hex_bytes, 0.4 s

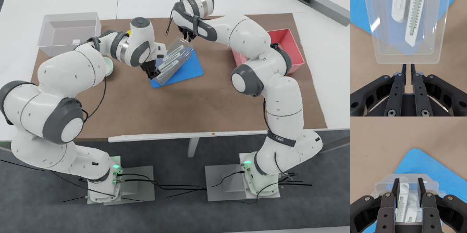R 54 926 831, 1 100 0, 77 -1 -64, 28. L -141 928 590, -1 100 -4, 77 -2 -63, 12. Camera 1026, -2 93 37, 100 2 0

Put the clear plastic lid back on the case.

8147F785B800800800AD07E28038577FD8047EEDD2
